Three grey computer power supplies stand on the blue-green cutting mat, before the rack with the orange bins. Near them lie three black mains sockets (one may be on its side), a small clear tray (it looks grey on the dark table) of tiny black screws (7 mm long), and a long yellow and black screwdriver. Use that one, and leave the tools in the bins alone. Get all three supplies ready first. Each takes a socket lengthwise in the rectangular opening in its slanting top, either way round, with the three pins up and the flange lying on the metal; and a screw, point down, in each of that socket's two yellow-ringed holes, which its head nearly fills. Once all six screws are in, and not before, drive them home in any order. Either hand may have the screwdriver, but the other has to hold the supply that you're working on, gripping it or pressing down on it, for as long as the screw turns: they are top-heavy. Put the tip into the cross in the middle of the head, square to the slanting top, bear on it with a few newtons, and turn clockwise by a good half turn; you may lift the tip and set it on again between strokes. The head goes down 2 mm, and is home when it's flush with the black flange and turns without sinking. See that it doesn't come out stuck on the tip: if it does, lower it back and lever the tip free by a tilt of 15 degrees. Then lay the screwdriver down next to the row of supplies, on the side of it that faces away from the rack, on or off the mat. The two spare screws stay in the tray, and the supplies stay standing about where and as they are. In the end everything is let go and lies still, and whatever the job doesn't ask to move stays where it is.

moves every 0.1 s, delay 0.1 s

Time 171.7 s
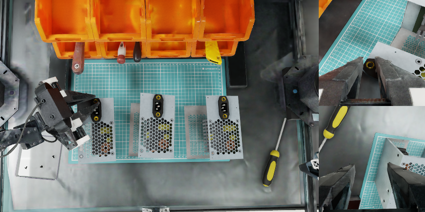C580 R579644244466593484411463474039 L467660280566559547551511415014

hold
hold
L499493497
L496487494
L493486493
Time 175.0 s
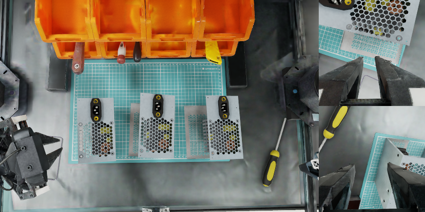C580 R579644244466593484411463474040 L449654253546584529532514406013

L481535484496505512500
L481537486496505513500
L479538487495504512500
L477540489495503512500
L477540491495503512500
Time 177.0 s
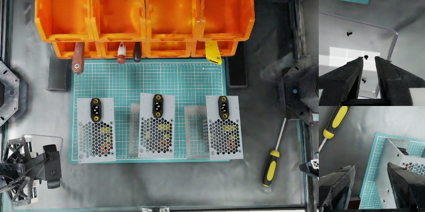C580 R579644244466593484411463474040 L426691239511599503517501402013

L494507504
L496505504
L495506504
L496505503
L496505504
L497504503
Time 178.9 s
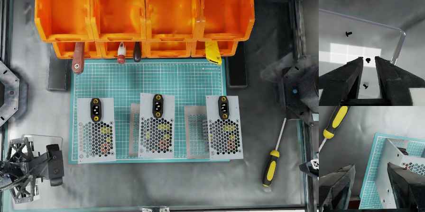C580 R579644244466593484411463474040 L425698240508600503517501402013

L500507500
L500504500
hold
hold
hold
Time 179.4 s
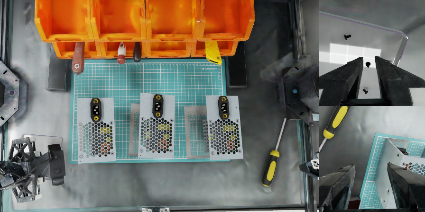C580 R579644244466593484411463474040 L425699240509600503518501402013

hold
L501500500500499500492
L500500501500499500492
hold
hold
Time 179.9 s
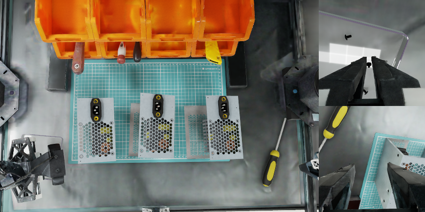C580 R579644244466593484411463474040 L425699240509600503518501402005

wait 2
L502480499500502499507
L502461499501503498500
L510443496503506492500
L517436494505509487500
L522433494506511483500
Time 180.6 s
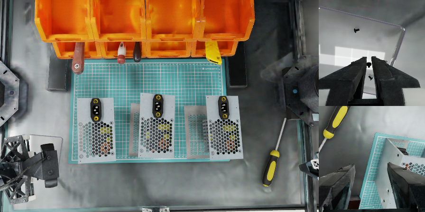C580 R579644244466593484411463474040 L427685241515599508513506401005

L525431497507509481500
L524429500506506479500
L522428502505504478500
L520427505503501478500
L518427507502499478500
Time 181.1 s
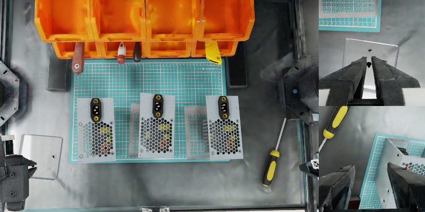C580 R579644244466593484411463474040 L436657243543589516508514401005

L517428510501497479500
L516427512500495479500
L516427514499493479500
L516427516498491480500
L525437517498489480500
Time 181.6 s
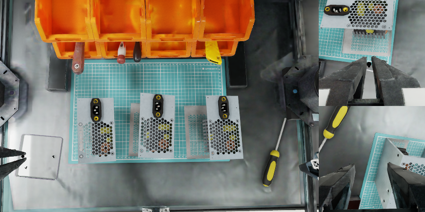C580 R579644244466593484411463474040 L441631249563575522519513403005

L535446517498488480500
L537475515499491485500
L536501514500495489500
L533517512501498492500
L523515509502499495500
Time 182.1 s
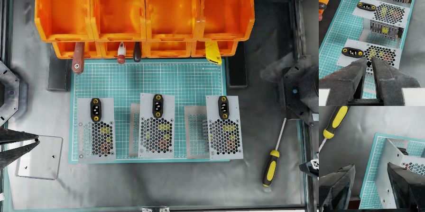C580 R579644244466593484411463474040 L455621256575560529533505406005

L518519509502500497500
L516526510
L518534513502502499500
L513524510
L510524510501502500500
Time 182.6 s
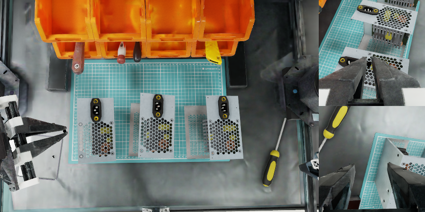C580 R579644244466593484411463474040 L461631260576558529532505405005

L509529511500502501500
L509532514
L507524511501501501500
L504521507
L501520505501501501500
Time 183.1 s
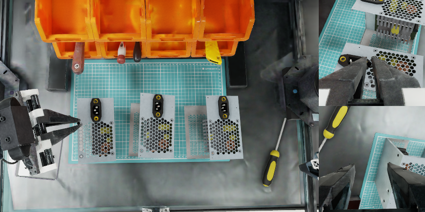C580 R579644244466593484411463474040 L463644265576560527530506405005

L500518505
L501515504
L501512504501501500500
L501510503
L502507503
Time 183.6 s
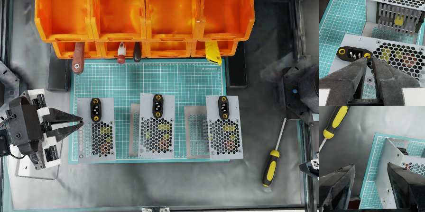C580 R579644244466593484411463474040 L463651267575561526528505404005

L502507503
L502507502500500500500
L501507502
L502504502
L502501502
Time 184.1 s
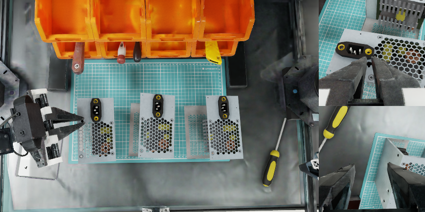C580 R579644244466593484411463474040 L462655267575561525528505404005

L502500501
L502499501
L503499501
L503499501
L502498501
L502498500
L501498500
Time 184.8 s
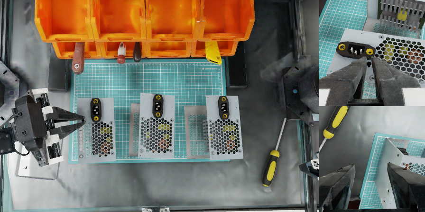C580 R579644244466593484411463474040 L463655268575561526528505404005

hold
L501498499
L501499499
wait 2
L507501501
L511503502
L511503503
L509502502
L508502502
L508502502
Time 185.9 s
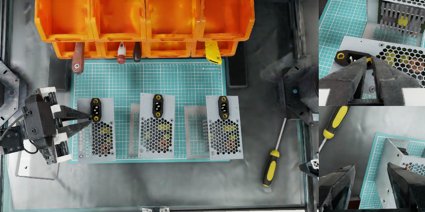C580 R579644244466593484411463474040 L467656269575561526528506404005

L508503502
L506501501
L504503501
L502506501
L501505501
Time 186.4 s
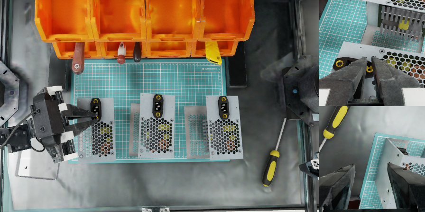C580 R579644244466593484411463474040 L469657269575561526528506404005

L500504501
L499503502
L498503501
L498502501
L498502501
L498502502
L498502501
L498502501
L499501501
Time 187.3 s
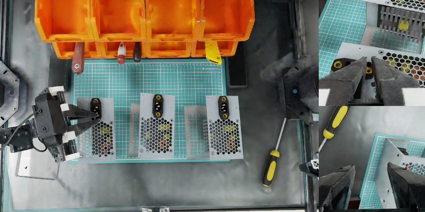C580 R579644244466593484411463474040 L470658269575560526528506404005

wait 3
L500501500
L499503500
L499504500
L499504500
L499504499
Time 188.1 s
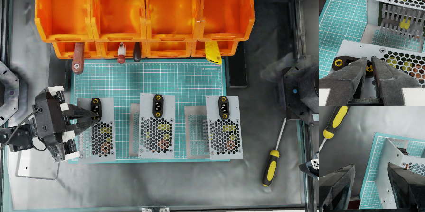C580 R579644244466593484411463474040 L469659270575561526529505404005

L499505499
L499504499
L500503499
L500502499
L500501498
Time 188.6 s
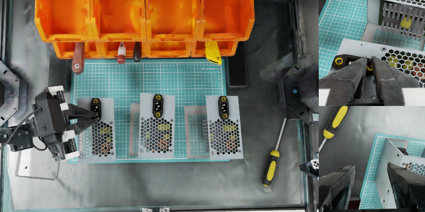C580 R579644244466593484411463474040 L469660270575561526529505404005

L500501498
L500502499
hold
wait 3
L500500500500500500514
L500499500500500500507
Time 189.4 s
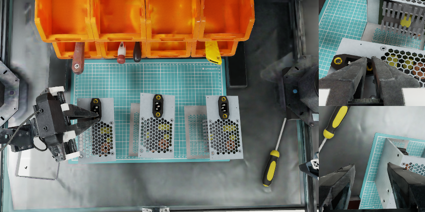C580 R579644244466593484411463474040 L469660270575561526529505404009

hold
hold
hold
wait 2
L497493498
L494486496
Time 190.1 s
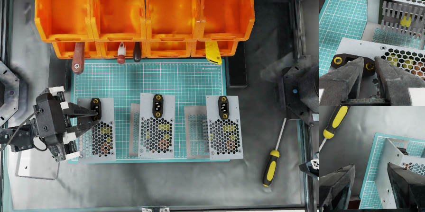C580 R579644244466593484411463474040 L469660270575561526529506404013

L492485496
L492487496
L493491497
L493492497
L493493497
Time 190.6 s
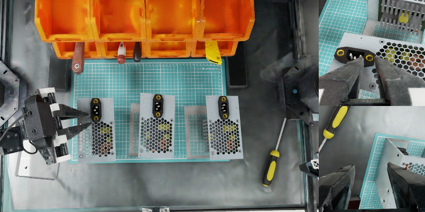C580 R579644244466593484411463474040 L465656268575561526529506404013

L493494498
L495496499
L497497500
L498499501
hold
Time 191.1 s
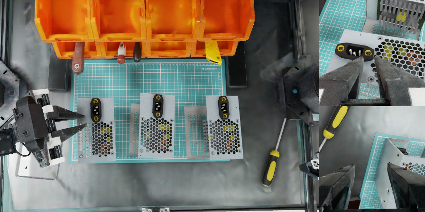C580 R579644244466593484411463474040 L463655267575561526529505404013

hold
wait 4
R499509497504505496508
R499518494508511491508
R498523492510515489505
R497523492510516489500
